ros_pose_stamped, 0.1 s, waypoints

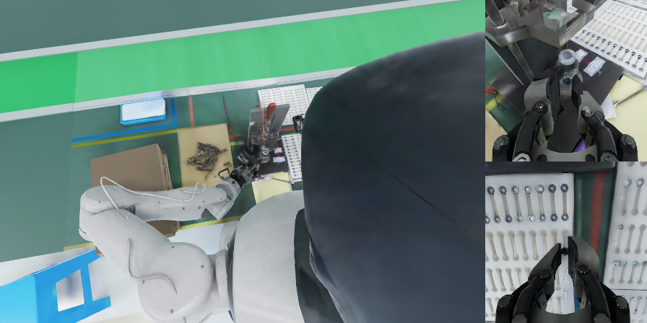R 422 -212 51, -1 41 -91, 100 0 -1, 7. L 306 23 110, 60 -73 -31, -77 -63 0, 7. Camera 107 119 871, 26 -4 -96, -17 -99 0
right_pose: {position: {x: 0.4216, y: -0.2124, z: 0.0512}, orientation: {x: -0.693, y: -0.690, z: -0.147, w: 0.153}}
right_gripper: {position: 0.0074}
left_pose: {position: {x: 0.3057, y: 0.0227, z: 0.1100}, orientation: {x: 0.733, y: -0.347, z: 0.529, w: 0.250}}
left_gripper: {position: 0.0073}

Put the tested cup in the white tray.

right_pose: {position: {x: 0.4232, y: -0.2068, z: 0.0549}, orientation: {x: -0.687, y: -0.694, z: -0.150, w: 0.155}}
right_gripper: {position: 0.0015}
left_pose: {position: {x: 0.3085, y: 0.0217, z: 0.1114}, orientation: {x: 0.731, y: -0.346, z: 0.532, w: 0.251}}
left_gripper: {position: 0.0005}
